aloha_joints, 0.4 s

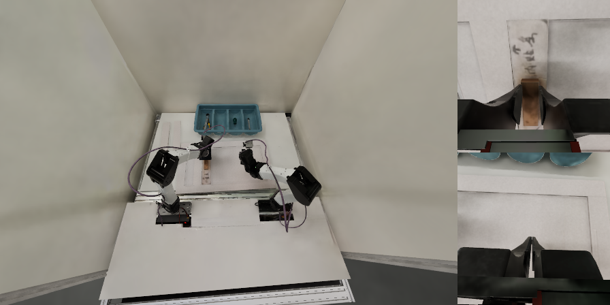R joints 42 79 33 11 34 21, 310 -134 99, 87 4 -48, 5 -100 1, 3. L joints -32 103 61 -24 -16 -30, 336 130 39, 49 2 -87, 2 -100 -1, 29. Camera -181 -1 968, 51 -3 -86, -3 -100 1
[-0.567, 1.793, 1.070, -0.413, -0.288, -0.527, 0.34, 0.741, 1.379, 0.568, 0.191, 0.600, 0.369, 0.03]

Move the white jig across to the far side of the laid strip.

[-0.566, 1.787, 1.059, -0.405, -0.284, -0.520, 0.70, 0.741, 1.379, 0.568, 0.191, 0.600, 0.369, 0.03]
